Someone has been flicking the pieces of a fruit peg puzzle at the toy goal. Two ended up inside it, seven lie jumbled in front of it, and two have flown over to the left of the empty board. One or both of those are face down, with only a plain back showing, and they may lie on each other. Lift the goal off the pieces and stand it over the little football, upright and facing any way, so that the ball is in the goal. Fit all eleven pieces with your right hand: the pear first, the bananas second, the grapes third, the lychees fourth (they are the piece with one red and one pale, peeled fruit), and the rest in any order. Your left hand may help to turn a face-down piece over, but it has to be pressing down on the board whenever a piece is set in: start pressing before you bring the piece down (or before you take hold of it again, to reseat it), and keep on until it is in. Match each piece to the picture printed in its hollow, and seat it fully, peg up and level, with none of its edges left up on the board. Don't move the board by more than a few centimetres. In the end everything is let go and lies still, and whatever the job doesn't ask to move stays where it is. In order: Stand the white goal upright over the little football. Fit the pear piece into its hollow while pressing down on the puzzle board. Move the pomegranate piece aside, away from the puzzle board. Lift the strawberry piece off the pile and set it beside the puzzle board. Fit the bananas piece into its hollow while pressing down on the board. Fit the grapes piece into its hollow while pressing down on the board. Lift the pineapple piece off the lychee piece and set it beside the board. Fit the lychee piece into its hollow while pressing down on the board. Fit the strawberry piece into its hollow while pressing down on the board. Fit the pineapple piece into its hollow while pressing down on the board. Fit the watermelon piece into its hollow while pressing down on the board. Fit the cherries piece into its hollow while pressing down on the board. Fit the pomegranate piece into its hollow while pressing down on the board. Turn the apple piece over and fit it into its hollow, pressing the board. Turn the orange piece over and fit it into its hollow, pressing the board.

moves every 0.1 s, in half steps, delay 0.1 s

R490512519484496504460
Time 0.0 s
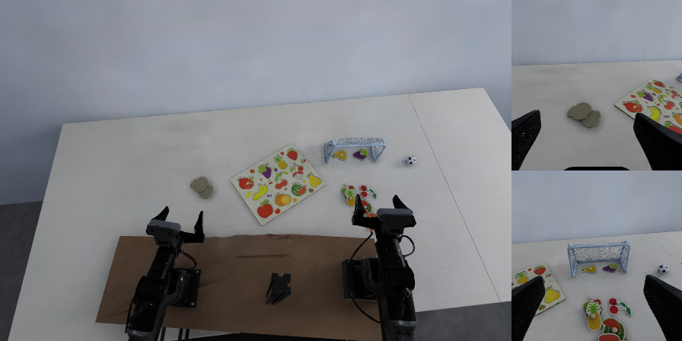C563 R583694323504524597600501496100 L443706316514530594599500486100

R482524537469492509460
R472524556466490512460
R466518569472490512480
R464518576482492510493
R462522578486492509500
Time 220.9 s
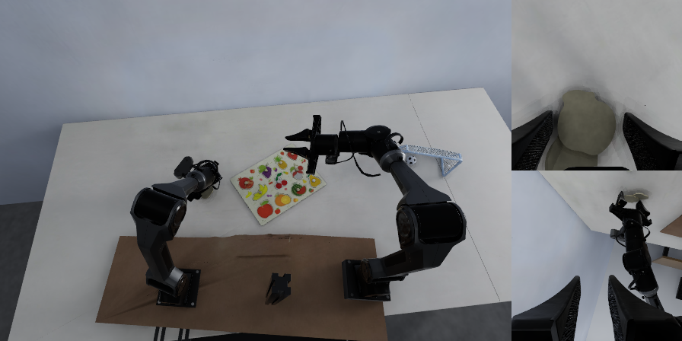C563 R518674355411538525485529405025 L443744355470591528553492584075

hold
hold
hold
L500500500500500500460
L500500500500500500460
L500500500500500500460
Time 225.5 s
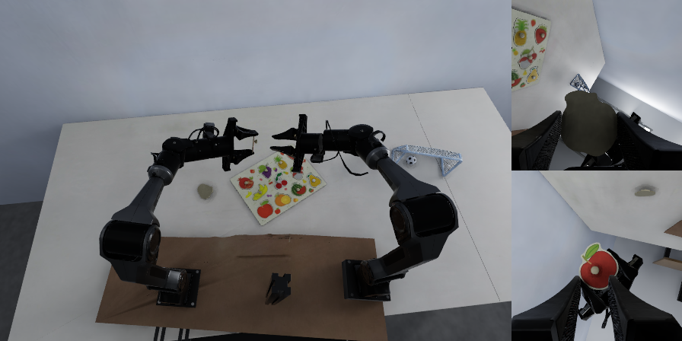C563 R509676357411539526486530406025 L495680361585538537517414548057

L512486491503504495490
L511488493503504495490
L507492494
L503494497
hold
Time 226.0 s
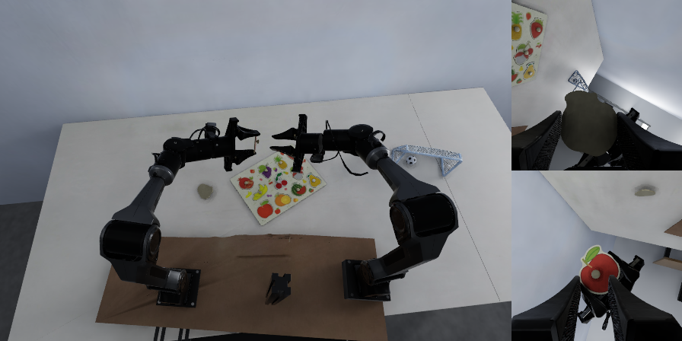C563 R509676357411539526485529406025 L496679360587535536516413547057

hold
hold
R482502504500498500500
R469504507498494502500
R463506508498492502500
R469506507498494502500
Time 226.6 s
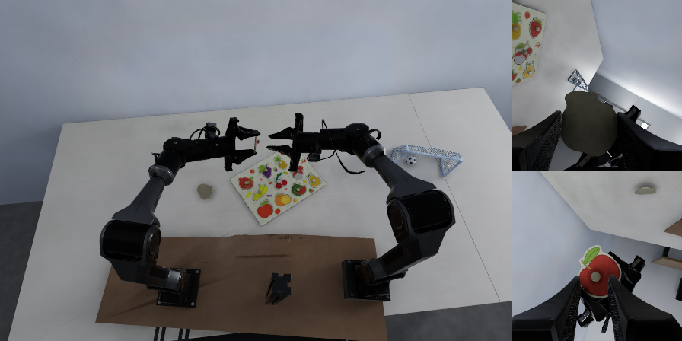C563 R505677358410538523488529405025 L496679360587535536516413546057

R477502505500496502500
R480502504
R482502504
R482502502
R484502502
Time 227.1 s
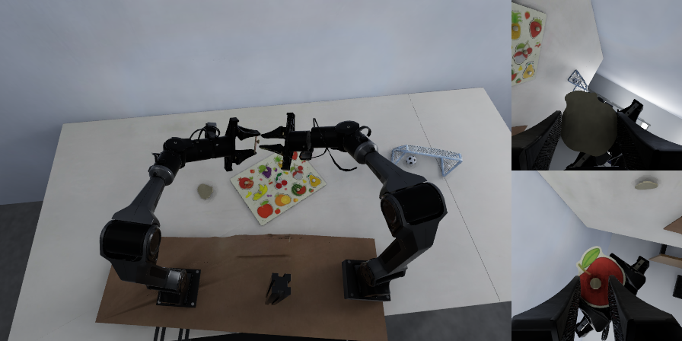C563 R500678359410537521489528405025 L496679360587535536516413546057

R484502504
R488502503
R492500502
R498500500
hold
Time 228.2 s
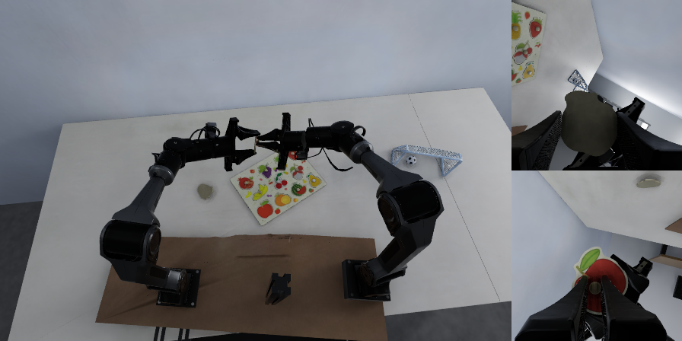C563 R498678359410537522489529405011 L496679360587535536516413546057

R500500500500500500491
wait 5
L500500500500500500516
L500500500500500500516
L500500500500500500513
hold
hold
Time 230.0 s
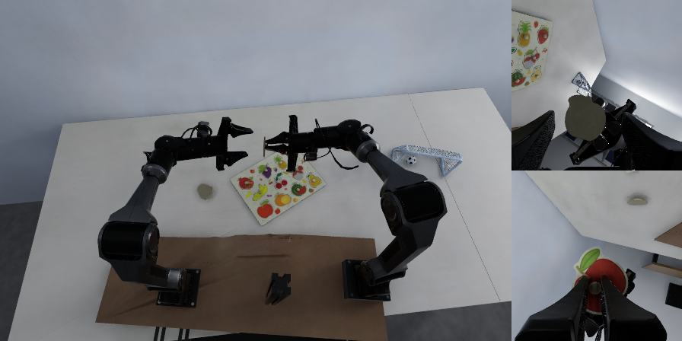C563 R505683357414549516499530404011 L489680360585541533523415547071

R501546457502470456491 L474562504487508534500
R499550457502472456491 L477564505486506536500
R499554461504474454491 L479564505488506538500
R502554463504474454491 L482564504488506538500
R503552467506476454491 L482562504490506537500
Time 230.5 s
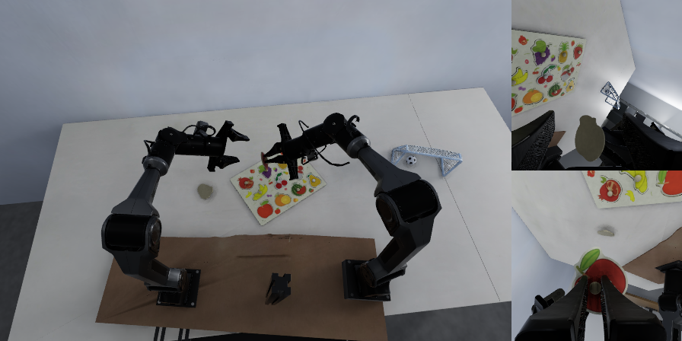C563 R504692350430571503526530408011 L485691360574562525544426551071

R505554466508476455491 L481562506490506537500
R505552468508476455491 L479562509492506539500
R506552470510476455491 L480562511492504539500
R506550472512478454491 L479560509494504538500
R508550472514478454491 L479560509494504538500
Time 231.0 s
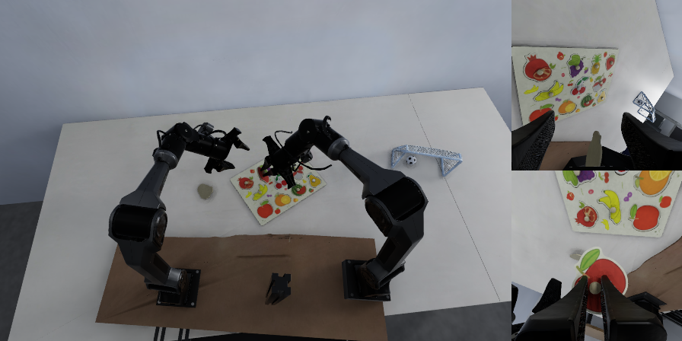C563 R503701344453589499549525417011 L483703359558580516564443551071

R508548474517478455491 L480558511497504540500
R509548475519476457491 L478558513497504540500
R509546477521476456491 L479558515499504539500
R510544479521478458491 L479556515501504539500
R508542482524478460491 L479556515503504538500
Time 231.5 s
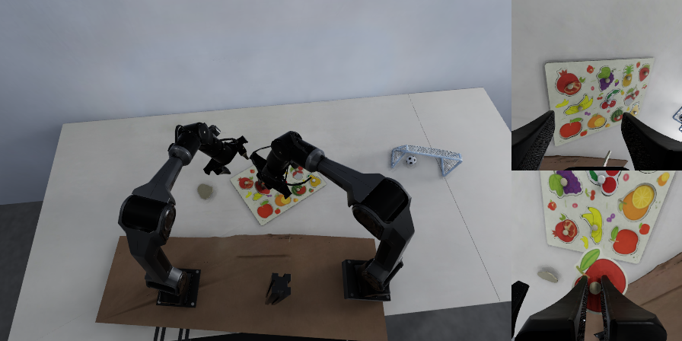C563 R502710337479598505569518430011 L480714358537592510580463548071

R509540484524476460491 L479554517504504538500
R509540484526476461491 L478556519504504538500
R511540483526474461491 L480556521506506538500
R511540485529474463491 L480558521506506538500
R513542485529474463491 L480560521508506537500
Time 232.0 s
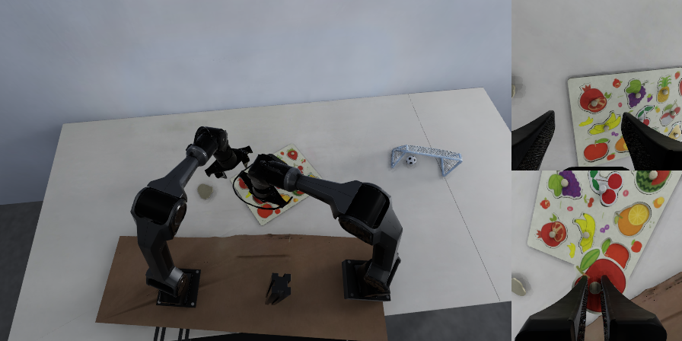C563 R500719332502597522585510448011 L477726358511599508590487542071

R515540486527476465491 L484556520509506533500
R514534491524478470491 L486552520508506527500
R515528495521480475491 L487546515507506521500
R514518499514488482491 L489532513505502515500
R515518503511490485491 L490528510504500509500
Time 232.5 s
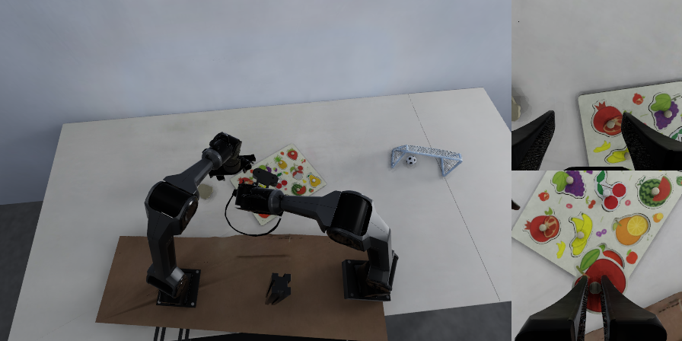C563 R500725329511593535592504460011 L475734360497599510593499538071

R513518503510492488491 L494526512505500505500
R513520503508494490491 L494526512
R511522502508494490491 L496526509
R509520502508494492491 L496526509
R509520502508492492491 L496526509503500503500
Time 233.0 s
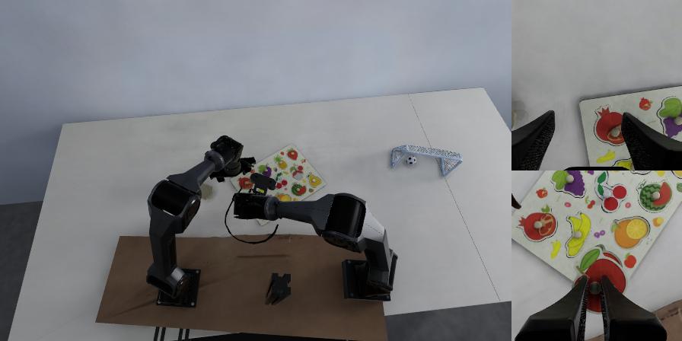C563 R500728328514591539593501464011 L475737360496599511593500538071

R509518502506494492491 L496524509
R509512504505494493491 L496518509
R510508506505496495491 L496512509
R510504506503498495491 L496510509
R510502506503498495491 L496508509
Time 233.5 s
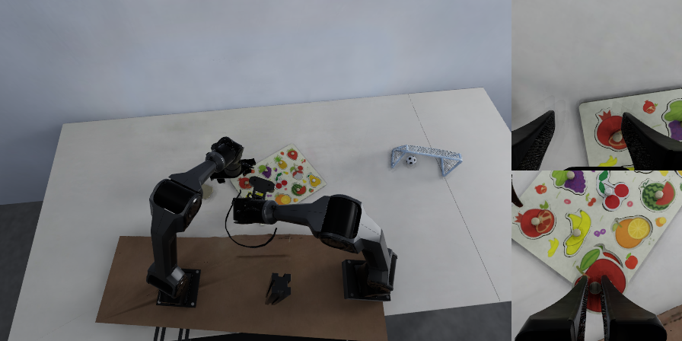C563 R500730328515590541594500466011 L475740360495599511593500537071

R509502504 L495508507
R509502504 L497504505
R507502505
R507502503
R504502501
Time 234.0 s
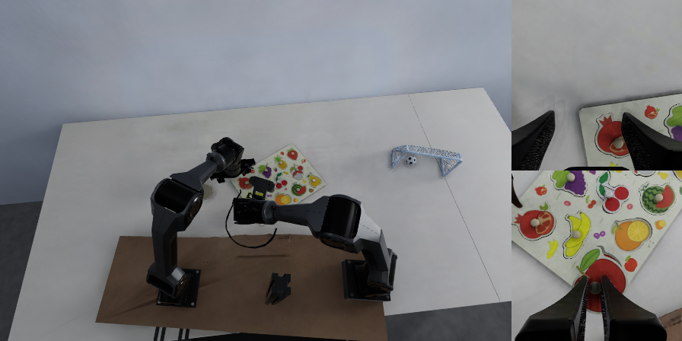C563 R501730329516589542594499467011 L474741361494599512593501537071

hold
hold
hold
L500500500500500502460
L500500500500500502460
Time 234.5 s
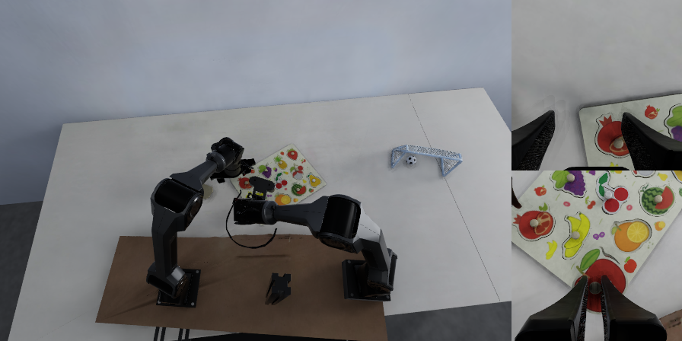C563 R501730329516589542594499467011 L474741361494599512593501538057

L500500500500500500460
L502498500500500500462
L502498500500500500475
L502500500500500500494
hold
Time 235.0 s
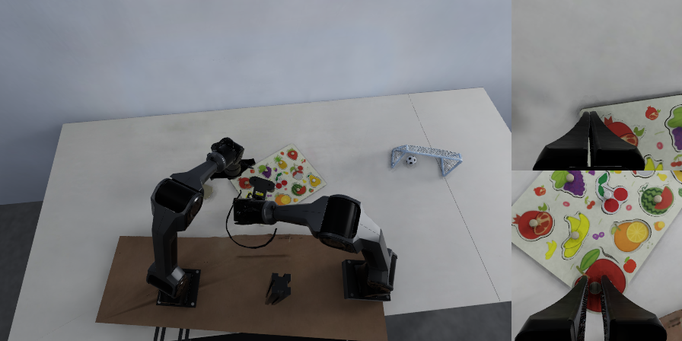C563 R501730329516589542594498467011 L474741361494599512593501538000

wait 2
L498512500
L498526502502502498500
L498528502
L496526501
L493522495498500500500
L492522490495500503500
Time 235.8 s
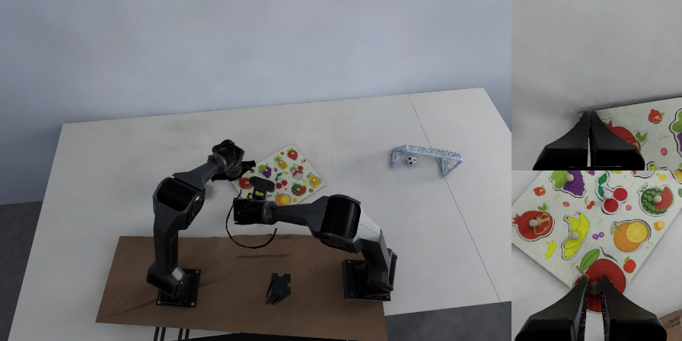C563 R501730329516589542594498467011 L475745361495599513593500537000

L489522486493500504500
L486524483491500504500
R503514503 L486524483491500504500
R503526505 L488524484491500504500
R503532505498500502491 L488524484491500504500
R497522505 L488524484491500504500
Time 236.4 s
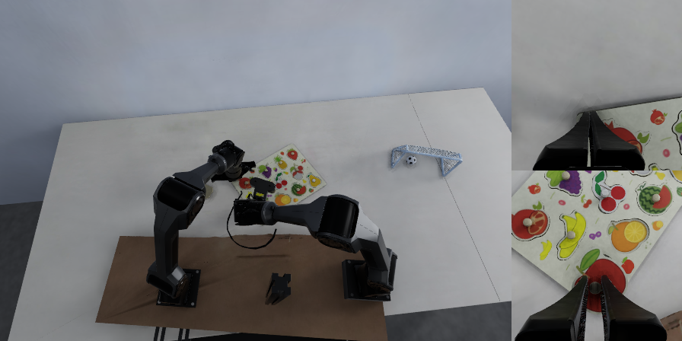C563 R502733329518589542594497467011 L475745361495599512593500537000

R495518507499498506491 L488524484493500504500
R496516509 L488524484493500504500
R496518511 L490522484493500504500
R498520511 L490520484493500504500
R498520509497500505491 L488520484493500504500
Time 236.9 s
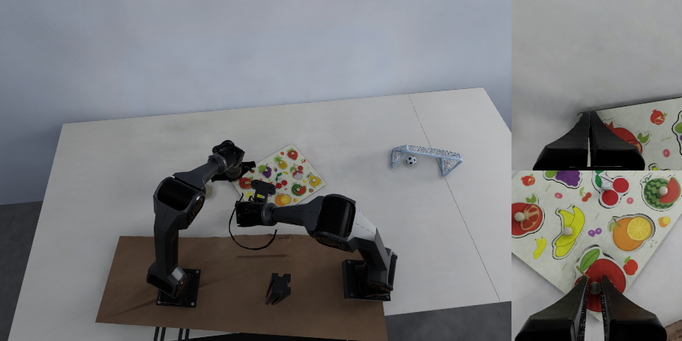C563 R503737329517589542595498467011 L475745361495599512593500537000

R498520509 L490520484493500504500
R495512507 L491520486493500504500
R495508505 L490520484493500504500
R495504505 L491520486493500504500
R495502505 L491520486493500504500
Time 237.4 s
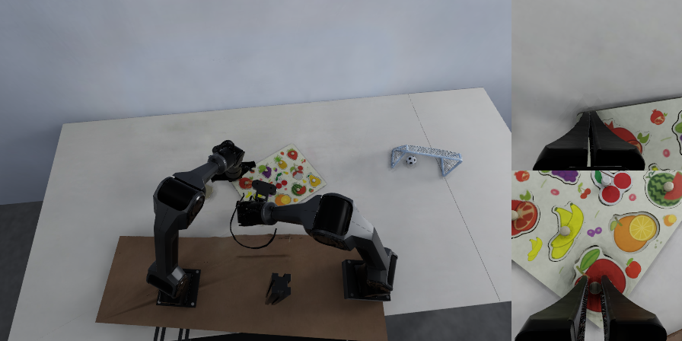C563 R503739330516590541594498467011 L475745361495599512593500537000

R495502505 L491520486493500504500
R495502503 L491520486493500504500
R497502503 L491520488495500503500
L491520488493500504500
L491520488493500504500
L491520486493500504500
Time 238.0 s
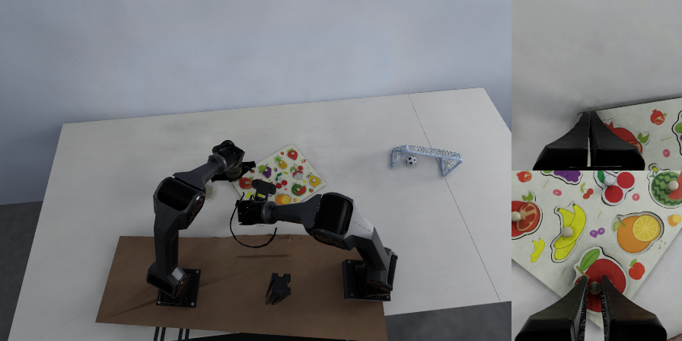C563 R502739330515590541594499467011 L475745361495599512593500537000

L491520488495500503500
L491520488495500503500
L491520486493500504500
L491520486493500504500
R500504500 L491520486493500504500
R502508500498502500491 L491520486493500504500
R502512502 L491520488493500504500
R505514503497502503491 L491520488495500503500
R503512503 L491520488495500503500
R502510502 L491520488493500504500
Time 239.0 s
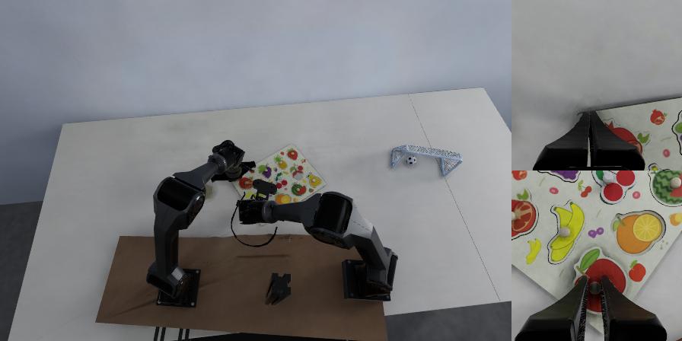C563 R503741331514591539594500466011 L475745361495599512593500537000

R500506500 L491520486493500504500
R500504498 L491520486493500504500
L491520488495500503500
L491520488493500504500
L491520486493500504500
L491520486493500504500
L491520488495500503500
L491520488495500503500
L491520486493500504500
L491520486493500504500
L491520486493500504500
L491520486493500504500
L491520486493500504500
L491520488495500503500
L491520488495500503500
R498502500 L491520488493500504500
R498504500 L491522486493500504500
R498506500 L491520486493500504500
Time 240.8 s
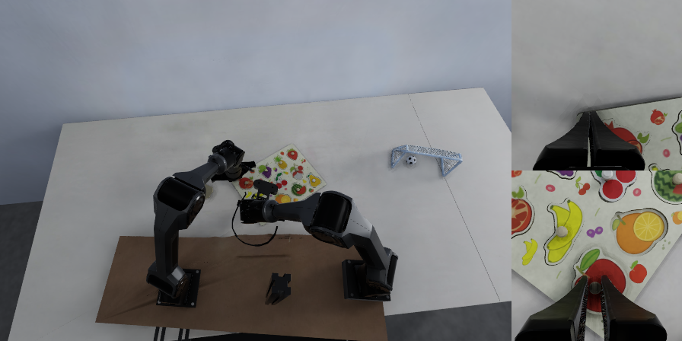C563 R503742331514591539594500466011 L475745361495599512593500537000

R498506500 L491520488495500503500
R498504500 L491520486493500504500
L491520486493500504500
L491520486493500504500
L491520488495500503500
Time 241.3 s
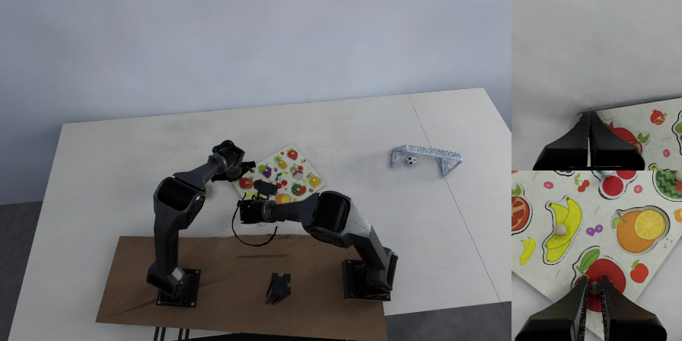C563 R503743331514591539594500466011 L475745361495599512593500537000

L491520488495500503500
L491520486493500504500
L491520486493500504500
L491520486493500504500
L491520486493500504500
L491520486493500504500
L491520488493500504500
L491520488495500503500
L491520488495500503500
R500500500500500500517 L491520488495500503500
R500500500500500500517 L491520486493500504500
R500500500500500500511 L490520484493500504500
L490520484493500504500
L491520486493500504500
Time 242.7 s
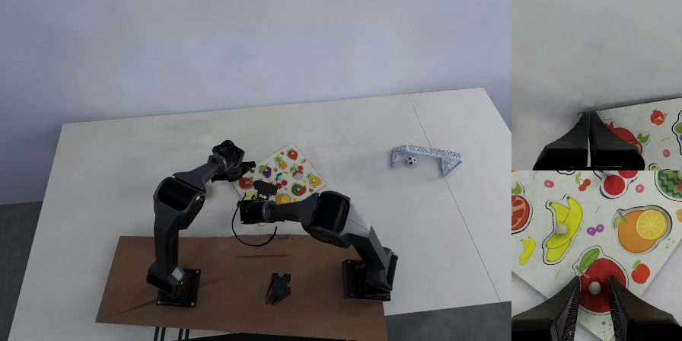C563 R503742331514591539594500467026 L474745360494599512593501537000

L491522486493500504500
R500470502 L491492488495500503500
R500444502 L494462491
R501420506494508508500 L490442492496510501500
R500408510487514513500 L488420494498520498500
R500408516478518521500 L484422500501532494500
R500410518475520526500 L479434499498540490500
R498416519472518531500 L474454496498546490500
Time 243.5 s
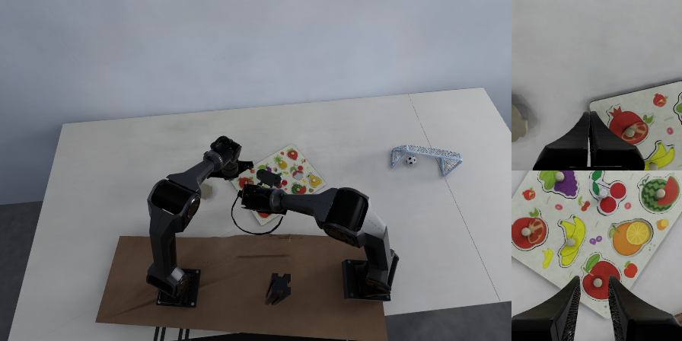C563 R503728333508595529591505458026 L471737358495600507597504522000

R498418519473518535500 L471466490497548488500
R496422519474514539500 L471472488497550488500
R494422520474514541500 L470474486499550488500
R492422520477510542500 L470474486501550487500
R493420522479508544500 L470474486503550487500
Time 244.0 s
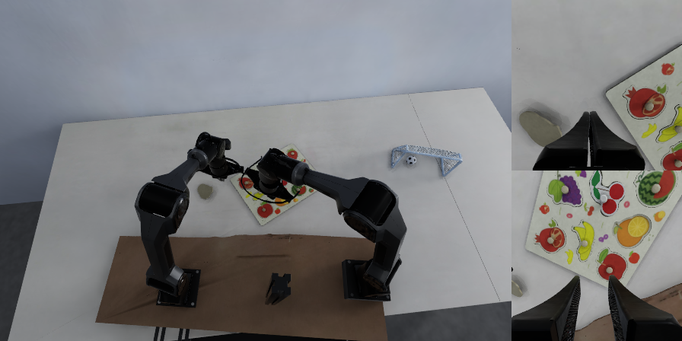C563 R504715338487599511582517445026 L464735355503600502599497488000

R491418523481506545500 L471476488505548487500
R491418523484506547500 L471476488505548485500
R489416523489506550500 L471476490509548484500
R489416523491504551500 L471476488511548483500
R491414523495504550500 L471476488513548483500
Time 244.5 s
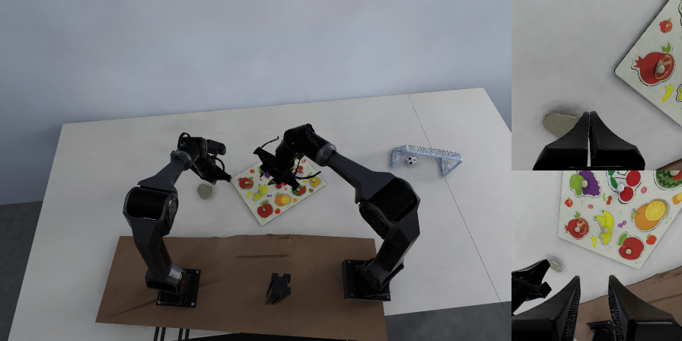C563 R504701345456590502569535436026 L456734351514599499587488452000

R492416520495502550500 L471474490515548484500
R494418520497502550500 L469474491517548484500
R494420518499502551500 L469476491519548483500
R494418518503504551500 L469476489521546483500
R494416520508504552500 L471476488523546485500
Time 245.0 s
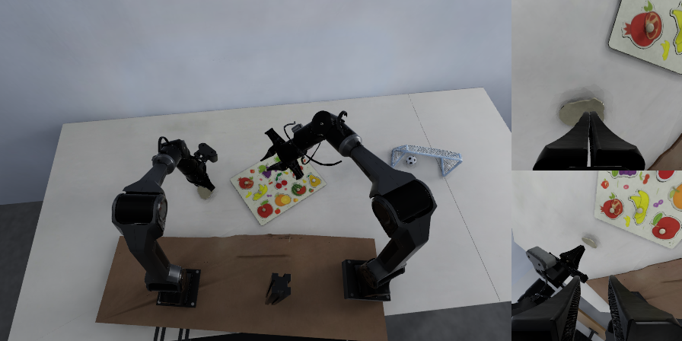C563 R504689349432573502553552433026 L449734348523597500567484428000

R495416522510504551500 L469476489525544484500
R495416522511504551500 L469478491529544485500
R494418520513504548500 L470480493530540487500
R495424515514504542500 L474484496528536489500
R497432513512504536500 L478484501527528492500
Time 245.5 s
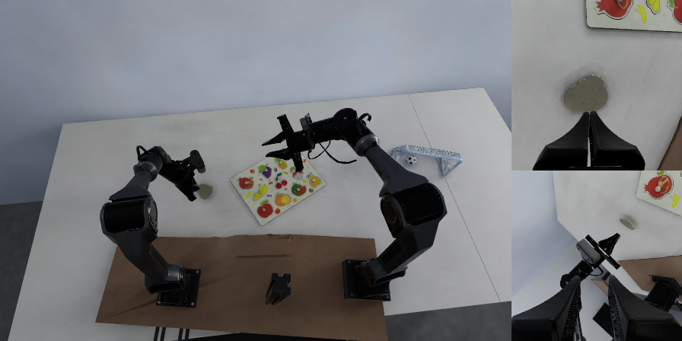C563 R504677355413549510531568434026 L442733344534594504541489410000

R497450507510502524500 L487484505521516495500
R497456505509502521500 L492490508516510496500
R498458502508502519500 L494496508514506497500
R498458502508502519500 L494500508514504497500
R498458502508502519500 L495504507512504497500
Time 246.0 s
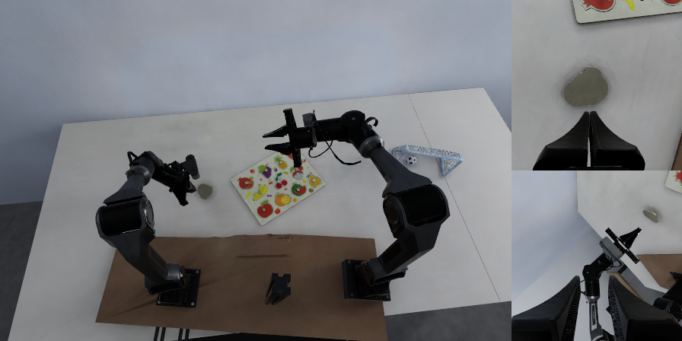C563 R504672357408538514520574436026 L440734344537592508532495405000

R499458504508502519500 L495506507510502498500
R498458502510502518500 L494506508510502500500
R500460502510502516500 L494506508510502500500
R500464500507500513500 L495500507508500498500
R500470498506500509500 L498494509506500499500
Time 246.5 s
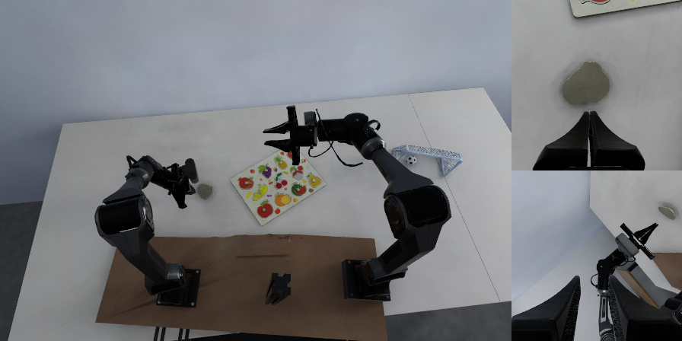C563 R503669358406530517513577437026 L439737343538592509528498404000

R499474496506498507500 L500492508
R499476496506498507500 L500490508506498499500
R499476496506498507500 L500488508506498499500
R499476496504498507500 L498488509506498499500
R499480496 L498490509
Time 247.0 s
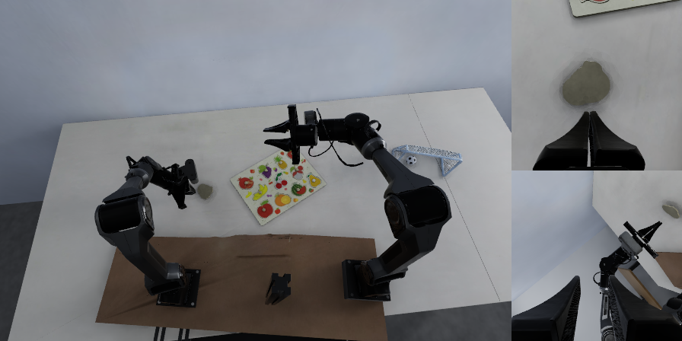C563 R503668358406528517512578438026 L439738344539592509528498404000

R500486498 L499492506
R500492500 L499492504
R500496500 L499494504
hold
hold
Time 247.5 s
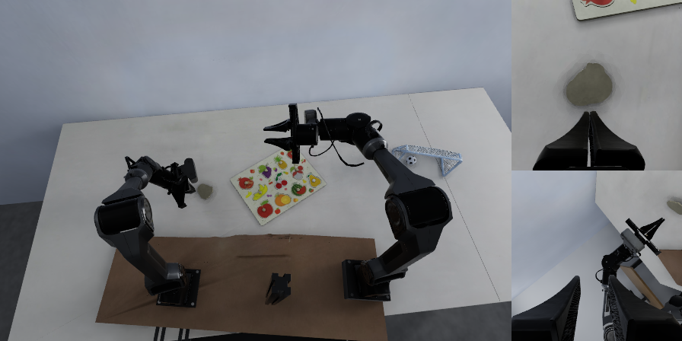C563 R503666358405527517511578439026 L439737344539591511529499404000

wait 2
L498500498504500518540
L497500497507502533540
L497504495512502544540
L494506491514502546540
L492506492522502544531
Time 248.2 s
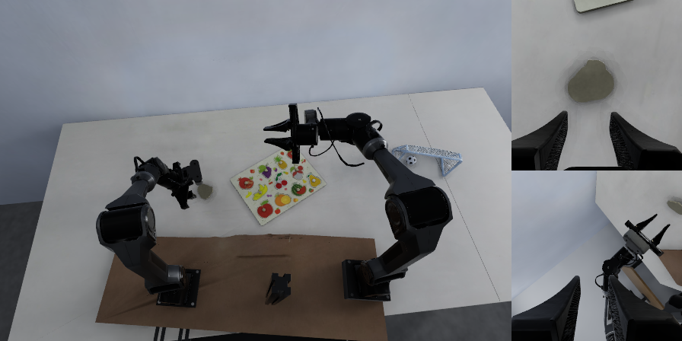C563 R503666358405526517511578439026 L439736343518597518526513404066

L492504494528502543515
L493502495535502535500
L494500499540502530500
L498500498544500515500
L502498500548498504500
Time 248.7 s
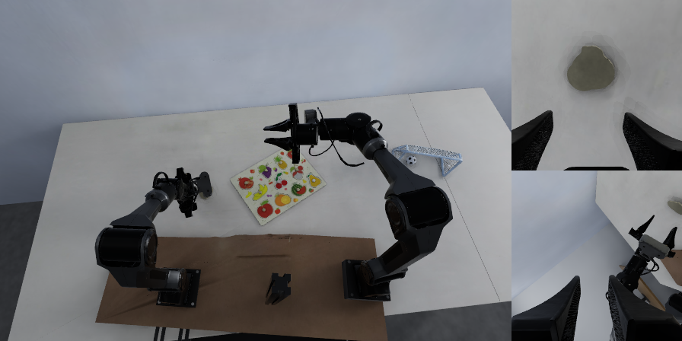C563 R503666358405526517511578439026 L437737341498592539521538410075

L504496501544494486500
L508494500541492474500
L508494500530490462500
L510494500522486454500
L516496496511488450500
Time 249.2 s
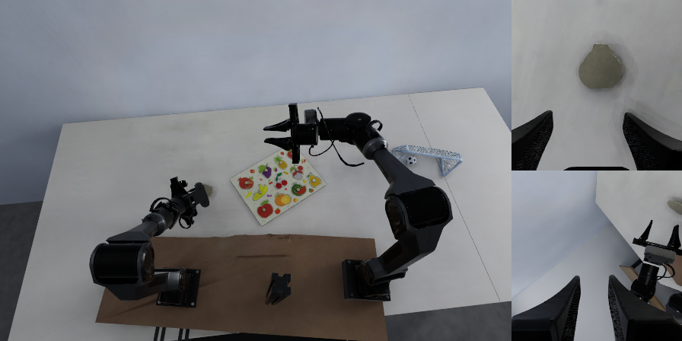C563 R503666358405526517511578439026 L436737341505579561535556425075

L519498492505488448500
L516502490499488449500
L516506488494490448500
L515508486490492449500
L517508486486494448500
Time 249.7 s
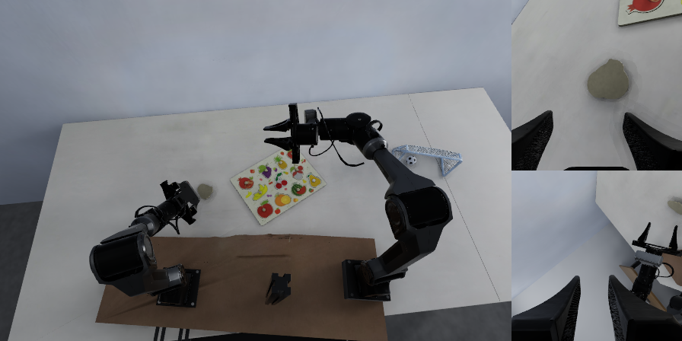C563 R503666358405526517511578439026 L437736340526572564563538432075

L516504488484494448500
L515502493482496449500
L514502491480498449500
L514502491478502450500
L512502491484504465500
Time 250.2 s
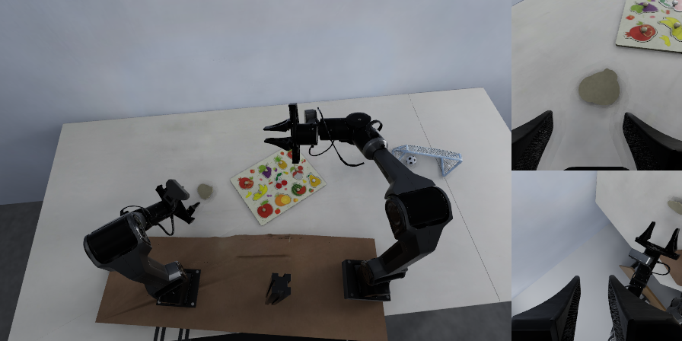C563 R503666358405526517511578439026 L438736339544568559574511433075

L513502493491504479500
L511502493496504491500
L509502494497502495500
L507502494
L507502494
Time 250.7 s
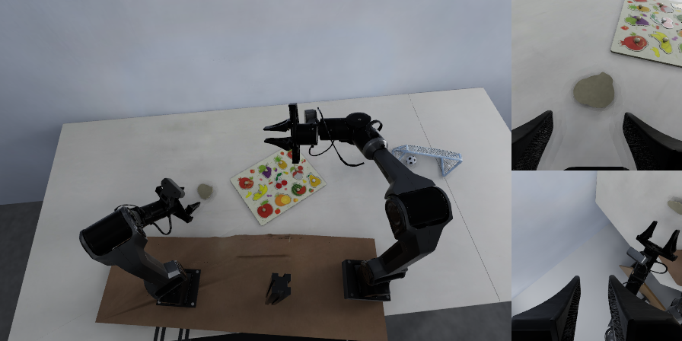C563 R503666358405526517511578439026 L438736339549566557574503433075

L507502496
L506502499
hold
hold
hold
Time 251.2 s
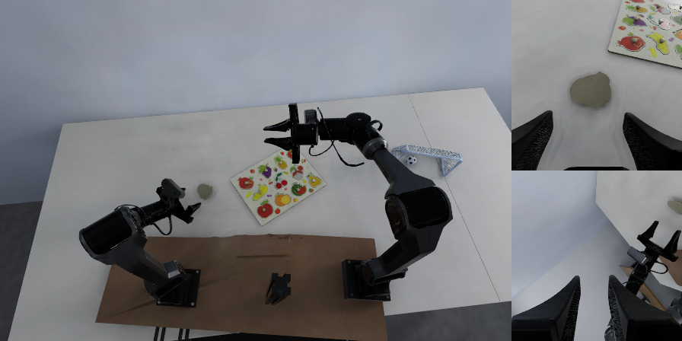C563 R503666358405526517511578439026 L439736338550566556574501432075

hold
L514510517
L528518533498502500500
L523516530
L515518531
L515520529497496505500
L517520531497496505500
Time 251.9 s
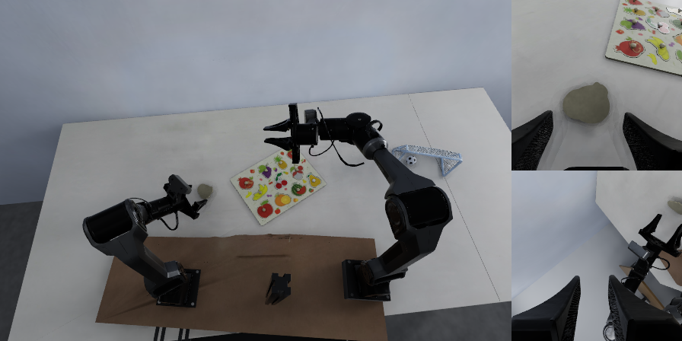C563 R503666358405526517511578439026 L445739343553565554572499431075

L510516524497496505500
L504516520
L502518516
L503518514
L503518514
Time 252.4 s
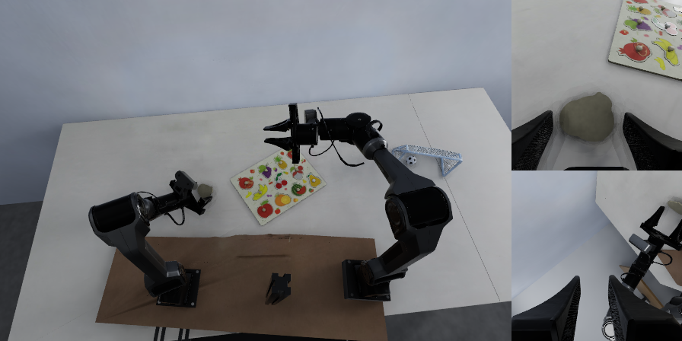C563 R503666358405526517511578439026 L448742347553566553573498431075

L503516514
L501516514
L501514512
L498510509
L495508505
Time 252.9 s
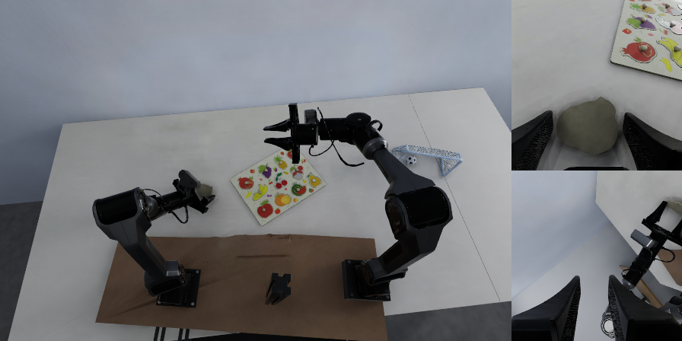C563 R503666358405526517511578439026 L450744349552566553573498432075

L495506503
L494506501
L494504501
L494504501
L494504501
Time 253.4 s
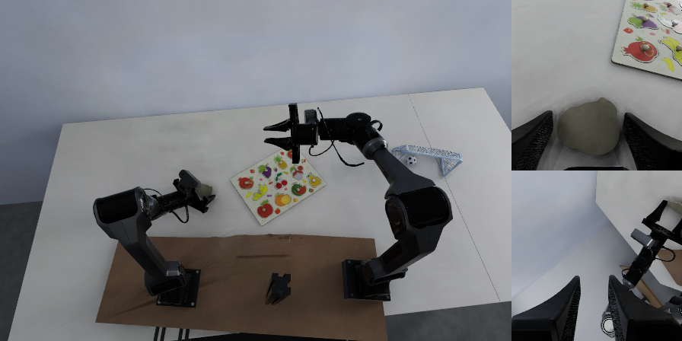C563 R503666358405526517511578439026 L449745349551567554573498432075

L496502501
hold
hold
hold
hold
L500500500502500500460
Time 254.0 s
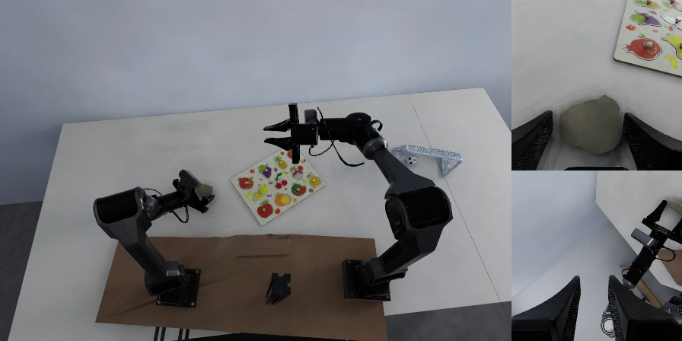C563 R503666358405526517511578439026 L449745349551568554573499432068

L500500500502500500460
L500500500502500500460
L502500498500500498460
L502500498500500498460
L502500498500500498460
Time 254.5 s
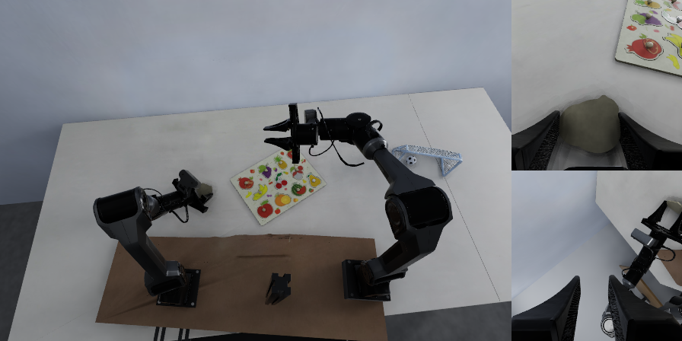C563 R503666358405526517511578439026 L449745349550567554573501432060

R509500502502502498500 L503470497
R515502503503504497500 L503442497497500497490
R522504505503504497500 L515422501502494500490
R526510504503504497500 L520420506505488505490
R526514504501504496500 L532426513510480506490
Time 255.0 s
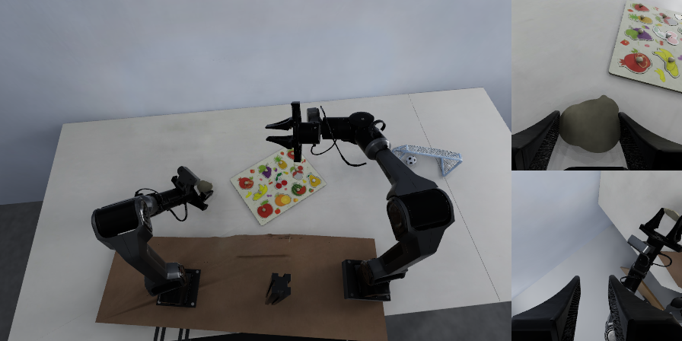C563 R506665359405526520510580441026 L451734350550566557575501433060

R525516501501504496500 L542432513512476506490
R524514499503504495500 L547438516510470500490
R526516498503502495500 L550440520509468496490
R527516500503502495500 L550442522504466491490
R527516500501502496500 L552444521501466487490
